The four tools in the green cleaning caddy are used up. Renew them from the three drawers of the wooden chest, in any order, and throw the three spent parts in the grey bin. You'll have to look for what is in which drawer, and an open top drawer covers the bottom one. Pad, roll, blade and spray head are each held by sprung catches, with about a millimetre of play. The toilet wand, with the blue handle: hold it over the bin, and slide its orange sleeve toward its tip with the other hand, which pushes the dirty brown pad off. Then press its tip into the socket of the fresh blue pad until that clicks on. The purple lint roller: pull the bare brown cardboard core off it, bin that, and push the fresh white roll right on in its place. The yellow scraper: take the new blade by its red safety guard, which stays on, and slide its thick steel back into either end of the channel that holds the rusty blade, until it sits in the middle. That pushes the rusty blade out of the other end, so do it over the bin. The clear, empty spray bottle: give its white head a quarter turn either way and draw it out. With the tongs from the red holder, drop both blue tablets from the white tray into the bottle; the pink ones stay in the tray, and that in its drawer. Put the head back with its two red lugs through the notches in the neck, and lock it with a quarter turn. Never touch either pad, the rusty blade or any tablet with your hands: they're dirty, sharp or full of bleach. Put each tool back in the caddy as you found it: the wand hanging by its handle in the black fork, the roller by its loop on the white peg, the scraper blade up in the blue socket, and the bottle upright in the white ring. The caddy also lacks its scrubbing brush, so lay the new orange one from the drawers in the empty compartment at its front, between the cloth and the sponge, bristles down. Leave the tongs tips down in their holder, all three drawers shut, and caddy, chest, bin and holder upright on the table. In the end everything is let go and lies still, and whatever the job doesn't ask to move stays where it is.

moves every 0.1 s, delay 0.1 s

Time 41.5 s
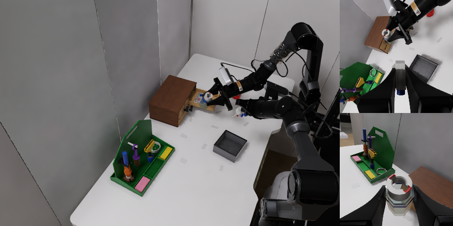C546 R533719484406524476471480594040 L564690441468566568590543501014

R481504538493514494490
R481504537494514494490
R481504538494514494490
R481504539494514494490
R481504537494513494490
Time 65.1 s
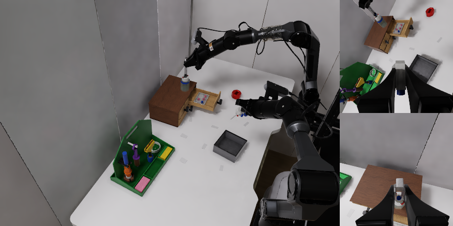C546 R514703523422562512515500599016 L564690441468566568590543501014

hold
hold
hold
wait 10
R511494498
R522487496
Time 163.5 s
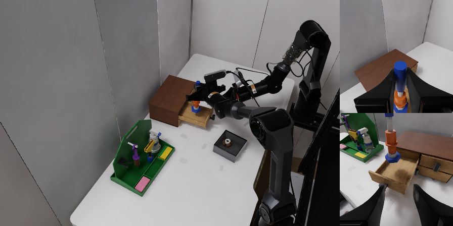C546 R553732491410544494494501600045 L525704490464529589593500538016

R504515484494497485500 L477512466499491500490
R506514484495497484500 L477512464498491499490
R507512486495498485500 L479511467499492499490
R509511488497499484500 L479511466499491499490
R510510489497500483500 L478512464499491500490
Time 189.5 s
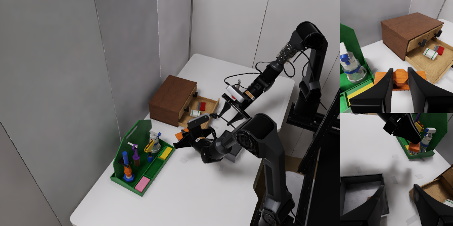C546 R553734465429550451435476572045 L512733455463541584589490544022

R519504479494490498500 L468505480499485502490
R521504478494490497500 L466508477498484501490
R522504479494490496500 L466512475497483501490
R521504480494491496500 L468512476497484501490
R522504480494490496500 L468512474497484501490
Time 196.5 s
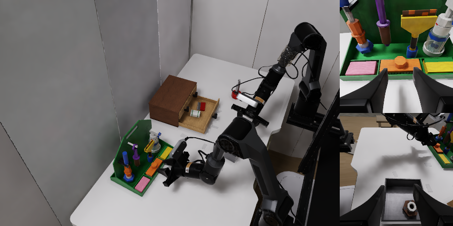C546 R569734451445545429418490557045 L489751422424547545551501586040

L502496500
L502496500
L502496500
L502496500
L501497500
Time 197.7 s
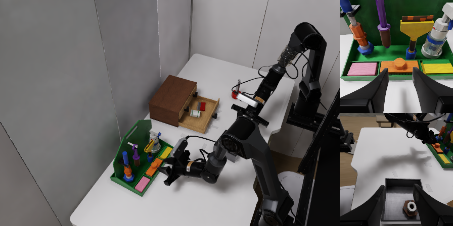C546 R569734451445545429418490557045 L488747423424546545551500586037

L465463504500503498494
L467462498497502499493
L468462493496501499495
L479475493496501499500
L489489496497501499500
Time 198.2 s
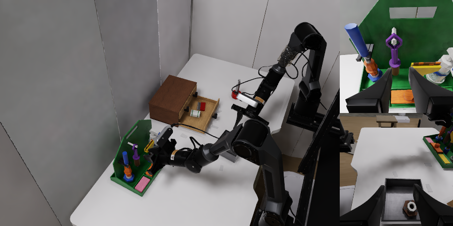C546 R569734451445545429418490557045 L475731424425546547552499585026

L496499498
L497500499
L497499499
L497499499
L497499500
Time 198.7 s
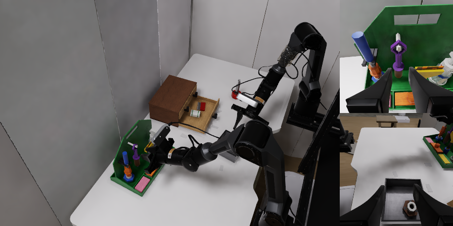C546 R569734451445545429418490557045 L474730423426548547553499585026

L497499500
hold
hold
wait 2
L493506504
L487510508
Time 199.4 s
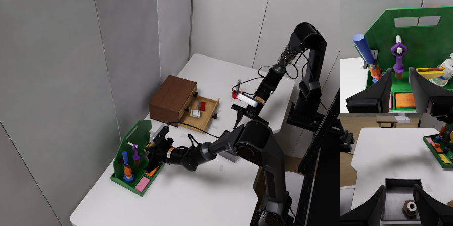C546 R569734451445545429418490557045 L472730423426548547553500585026

L488511507
L489511507
L489510507
L490510507
L493508505
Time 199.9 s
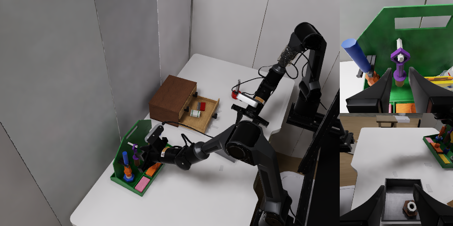C546 R569734451445545429418490557045 L467733426425547547553500585026

L495508504
L495507504
L494508504
L494508504
L494508504
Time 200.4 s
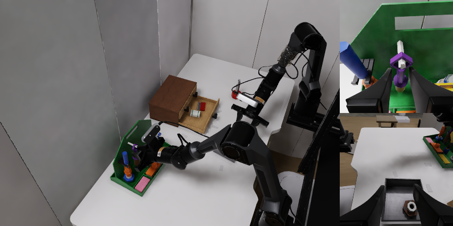C546 R569734451445545429418490557045 L464734428425548547553500585026

L497507503
L499505501
L500504500
L501504500
L501504501
L501504501
L500503500
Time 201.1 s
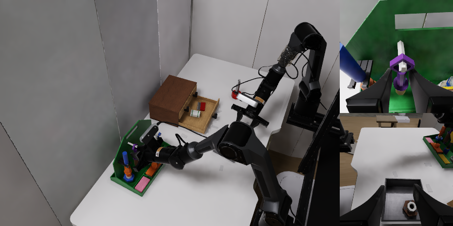C546 R569734451445545429418490557045 L463736428426548547553500585026

hold
hold
hold
hold
L500500500500500500482
L500500500500500500482
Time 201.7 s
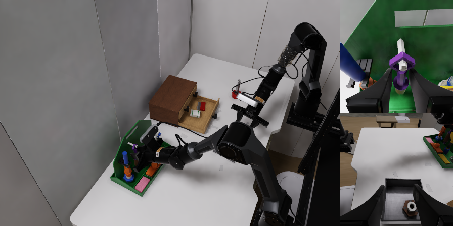C546 R569734451445545429418490557045 L463736428426548547553500585021

L500500500500500500493
hold
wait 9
L500493500
L501487500
L501487500
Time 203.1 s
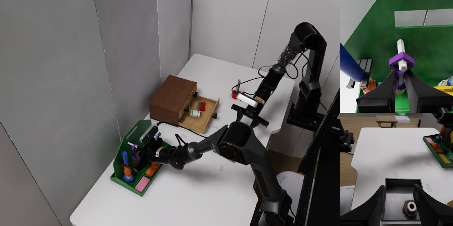C546 R569734451445545429418490557045 L463736428426549546553500585013

L500487501
L500489502
L500490502
L504490499
L509489496
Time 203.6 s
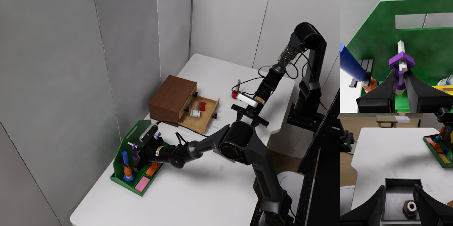C546 R569734451445545429418490557045 L463735428426550546553500585013

L514490493
L517492492
L523487488
L529480484
L523481487
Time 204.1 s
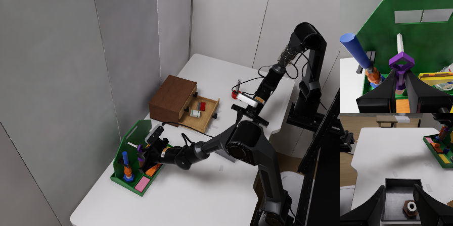C546 R569734451445545429418490557045 L470733424427551546553500585013

L527482496502502503490
L533484503502505503490
L539484507501507503490
L540488516502509503490
L539492523502511504490
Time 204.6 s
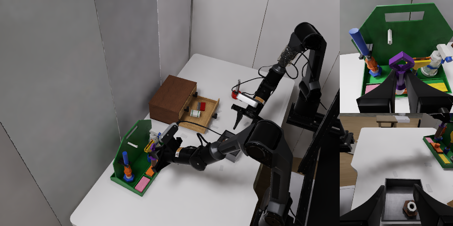C546 R569734451445545429418490557045 L482728423429550549557500582012

L538495528502512504490
L528495521502509503490
L529494520502510503490
L533494520502511504490
L539495523502513504490
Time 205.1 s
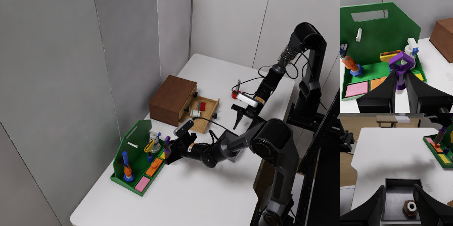C546 R569734451445545429418490557045 L495728432435548559567500574012

L531495518502510503490
L532495517503510503490
L536495517503511503490
L542495519503513503490
L533495514503510503490
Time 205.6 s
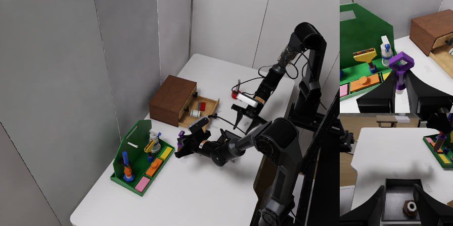C546 R569734451445545429418490557045 L509728439444546569578501563012

L534495512503510503490
L538495512503511503490
L544494514503513503490
L533494510503510502490
L534494508503510502490
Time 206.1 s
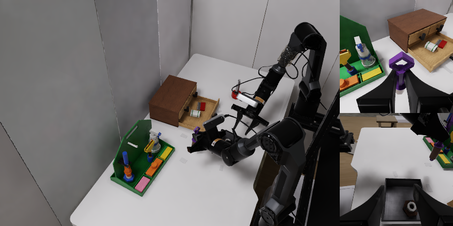C546 R569734451445545429418490557045 L524728445454544577586501551012

L539495507503511502490
L546495507504513502490
L535495505504511502490
L536495503504511502490
L540494502504512502490
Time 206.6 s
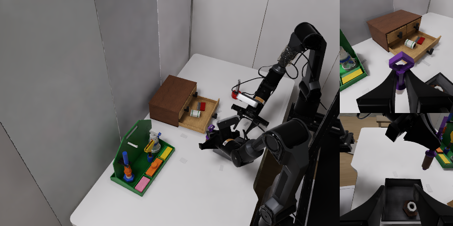C546 R569734451445545429418490557045 L538728448465542584592501538012

L545494501504513502490
L536494501503511502490
L531495499503509501490
L528495498503509501490
L526495496503508501490
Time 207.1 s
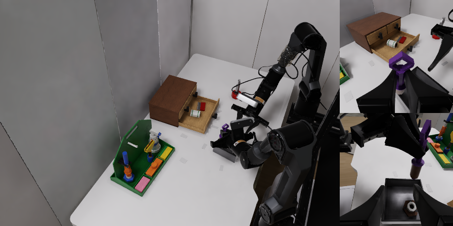C546 R569734451445545429418490557045 L552728449477540589597500525012

L523495497503507501490
L519495497503506501490
L516495497503505501490
L515495497503505501490
L514495497503504501490
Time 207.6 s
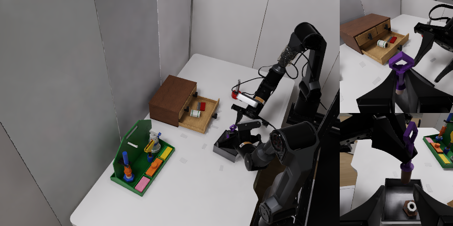C546 R569734451445545429418490557045 L559728448484539590598500518012

L514495498503504501490
L513495497503504501490
L510495497502503501490
L506496498
L505496498
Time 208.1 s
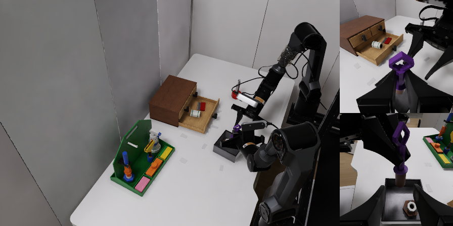C546 R569734451445545429418490557045 L563727448487538592599501514012

L504497498
L503497498
L503497497
L502498498
L502498499
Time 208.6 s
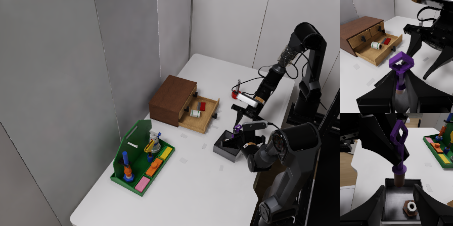C546 R569734451445545429418490557045 L563727447488538592599501513012

L501498500
hold
hold
hold
hold
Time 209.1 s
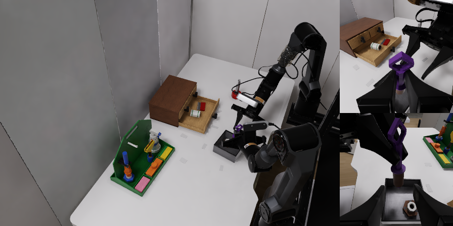C546 R569734451445545429418490557045 L564726447488537592599501512012

R492505490
R485510480
R479511476
R476511478
R483507487
R489503494
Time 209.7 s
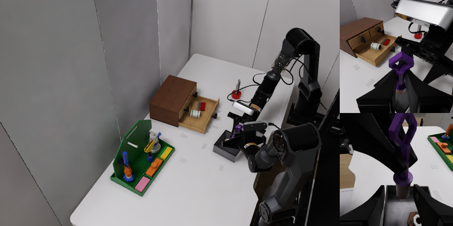C546 R564739443447545428417492556045 L564726447488537592599501512012

R493500499501501502482
R495499500501501502482
R495499500501501502492
R496499499
R496499499
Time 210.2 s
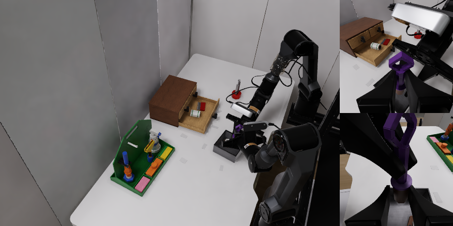C546 R563740442446545429418491557028 L564726447488537592599501512012

R498499500
R499500501501500500486
R500501501501500500486
R500500500500500500492
R500500500500500500493
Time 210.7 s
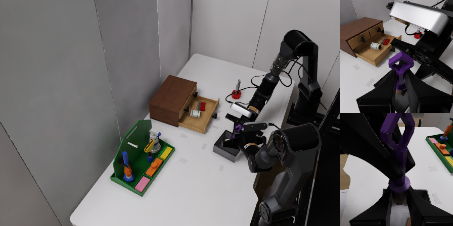C546 R562740442445545429418490557022 L564727447488537592599501512012

R500500500500500500493
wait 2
L500494499
L500488498
L500482498
R501502501 L500479499
R501502502 L500478499
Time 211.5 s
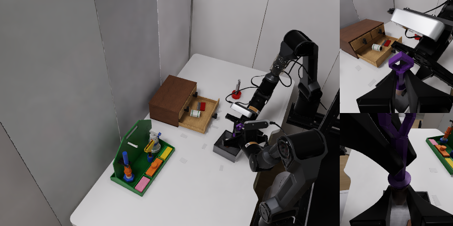C546 R562739442445544428418490556022 L564723446488537592599502513012

R501502502 L501479499
R501504502 L501478499
R501505501 L501480500
R501505501 L500486500
R502508500 L500492501
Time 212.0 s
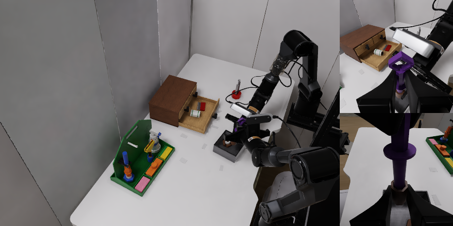C546 R562740442445544429418490556022 L564714445488536592599501513012

R501510500 L500498501
R501509500
R500503498
R499501498
R499502498
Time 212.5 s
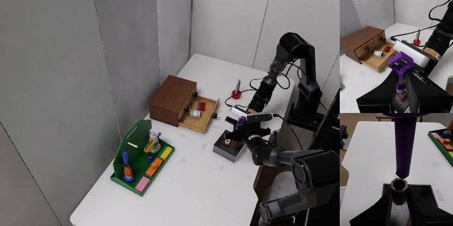C546 R563745442446547430418490556022 L564713445488536592599501513012

R499504498
R499503498
hold
R499497499
R499495499
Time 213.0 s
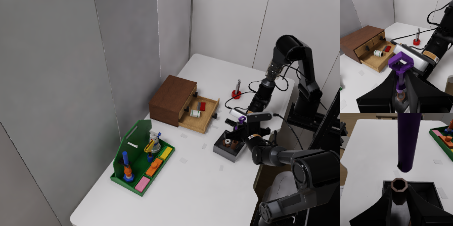C546 R563747442447547430418490556022 L564713445488537592599501512012

R499495499
R499495499
R499495498
R499497499
R499498499
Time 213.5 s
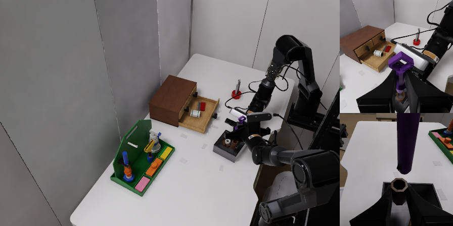C546 R562747442446545429418490556022 L564713445488537592599501512012

hold
hold
hold
R500500500500500500514
R500500500500500500512
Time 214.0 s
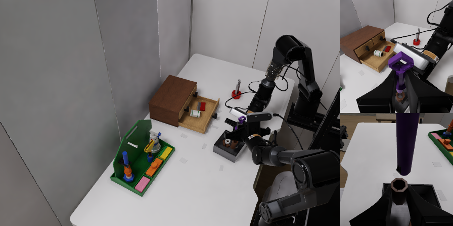C546 R562746442446545429418490556024 L564713445488537592599501512012

R500500500500500500506
hold
hold
hold
R500500500500500500509
R500500500500500500509
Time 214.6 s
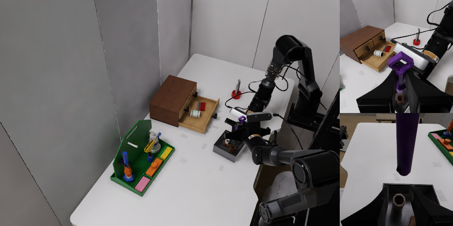C546 R562746442446544429418490556035 L564713445488537592599501512012

hold
hold
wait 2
L500493499
L500487499
R507491510 L494486501499497497490
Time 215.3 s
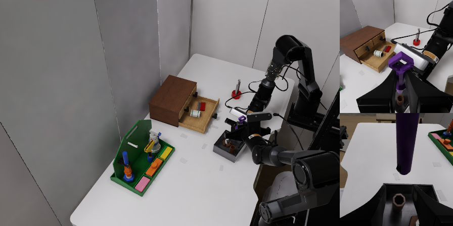C546 R562746442446544429418490556041 L564712445488537592599501512012

R514482520 L488488503498493494490
R516478523 L485491504497492493490
R501483524503503499500 L484495504497491492490
R484491526507507498500 L483498504498490490490
R475496527508510498500 L484500504498490491490
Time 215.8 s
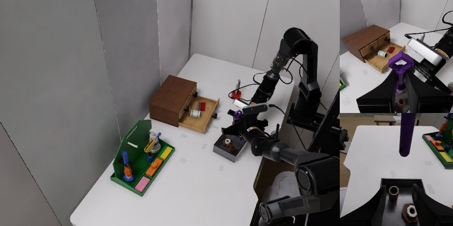C546 R564740450443545431420490559041 L560707447483540590598495520012

R468497527508512498500 L483502505497490490490
R464497527508514498500 L483503505497490490490
R462496527507515498500 L484504505497491490490
R462494529506516498500 L485504504497491490490
R462493531505517497500 L485504504497490489490
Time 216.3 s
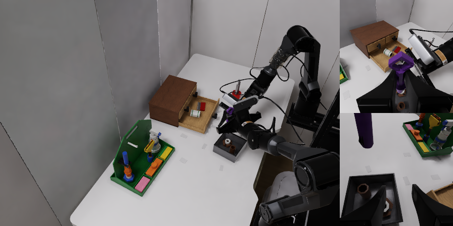C546 R552741460435554446430485570041 L553706449477544587593483533012

R466493529505516497500 L486504504497491490490
R467493531504518495500 L485504504497490489490
R468493533503520494500 L484504504497489487490
R477494526501516495500 L487504503498491489490
R479496527501517493500 L487504503498490489490
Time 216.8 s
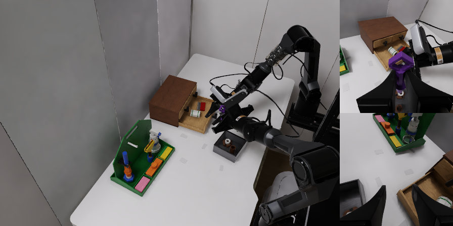C546 R539739472428560466446483583041 L547706451472550582585472545012

R479498529500519492500 L485505503497489488490
R478500532500522489500 L482504503497487486490
R481503533499523488500 L482504503497486485490
R485505531498523487500 L482504502498486485490
R489507530498522486500 L483504502498486485490
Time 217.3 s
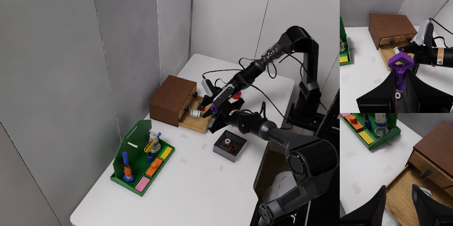C546 R530739484429569485468487594041 L541705453468557576571461559012

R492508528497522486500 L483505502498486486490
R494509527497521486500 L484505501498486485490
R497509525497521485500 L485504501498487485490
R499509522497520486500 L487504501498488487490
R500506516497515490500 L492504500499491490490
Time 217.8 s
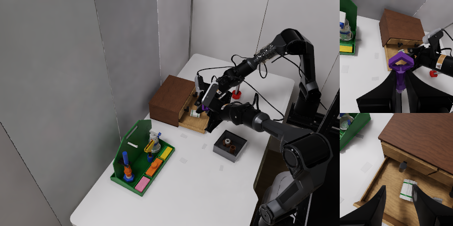C546 R527743494441581501494494600041 L534705454466564569549450571012

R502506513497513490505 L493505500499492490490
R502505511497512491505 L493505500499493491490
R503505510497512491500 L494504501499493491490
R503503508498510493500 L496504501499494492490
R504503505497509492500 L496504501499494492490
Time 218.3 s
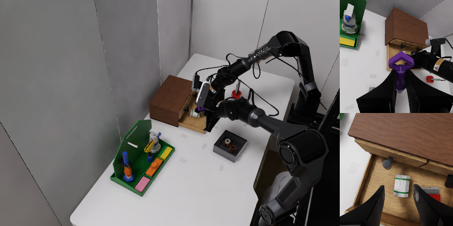C546 R528747498453588507510497599046 L531705454466568565535445576012

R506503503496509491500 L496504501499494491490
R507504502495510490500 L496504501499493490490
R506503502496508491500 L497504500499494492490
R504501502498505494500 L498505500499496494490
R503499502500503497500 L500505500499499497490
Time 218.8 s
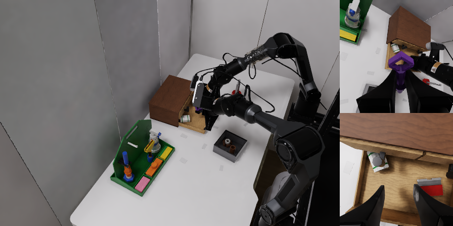C546 R530749499464593507521501598046 L529705455468571562523442578012

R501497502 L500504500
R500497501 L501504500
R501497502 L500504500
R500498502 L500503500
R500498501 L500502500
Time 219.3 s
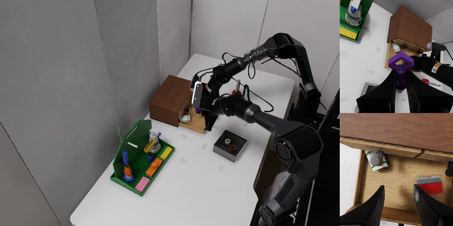C546 R530749499465594507523501597046 L529706455469572562521442579012

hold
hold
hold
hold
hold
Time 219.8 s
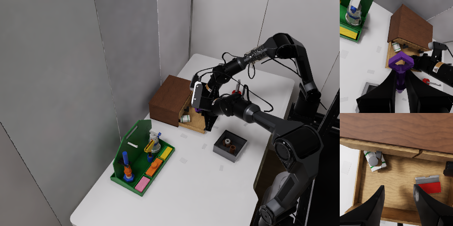C546 R530749500466594508523500597046 L529706455469573561521442579012

R496504492497495504500
R492507485496491508500
R493507485496491508500
R492507485496491510500
R491507486497491512500
R491506488498492512500
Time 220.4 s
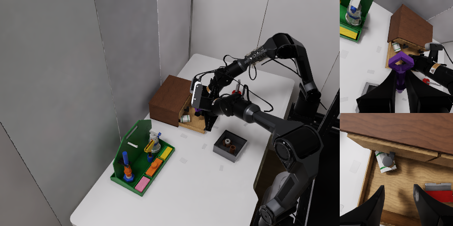C546 R528751495457590501513506599046 L529706455469573561521442579012

R491504490499493513500
R491503492500493514500
R493502494501494513500
R493500495502494515500
R494499496503494517500
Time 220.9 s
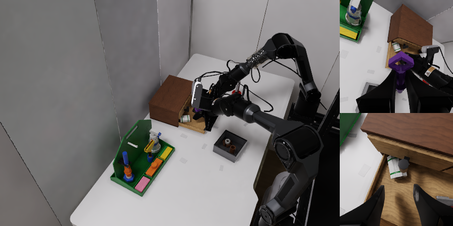C546 R525753492443582495502508600046 L529706455469573561521442579013

R495496500505495519500
R496494503507495520500
R497494504506497515500
R498496503503499509500
R499498502501500504500
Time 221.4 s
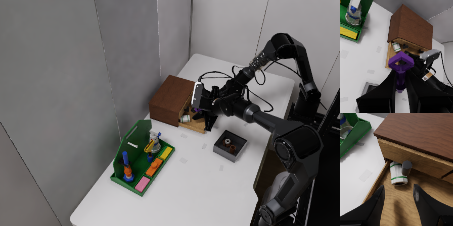C546 R523751492427568495494501600046 L529706455469573561521442579013

hold
hold
hold
hold
hold
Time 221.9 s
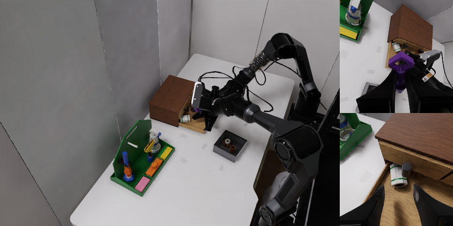C546 R523751492425566495494500600046 L529706455469573561521442579013

hold
hold
hold
R494506500
R489511500
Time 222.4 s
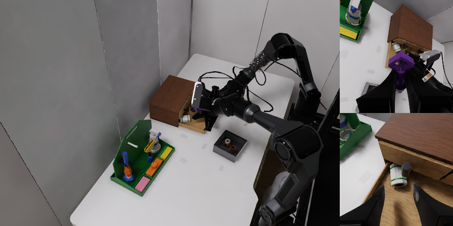C546 R523751492425566495494500600046 L529706455469573561521442579013

R486511500
R486506501
R487503500
R487501500
R488501500
